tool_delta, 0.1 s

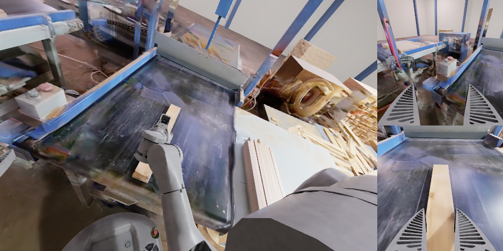R 75 598 508, 17 65 74, 98 -1 -22, 68. L -344 419 166, -33 38 87, 93 0 36, 119. Base. Head -29 51. Camera 613, 24 69 68, 94 -33 0

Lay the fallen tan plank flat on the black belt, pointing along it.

R498502504500501499460 L500500500 B500500500 E500500
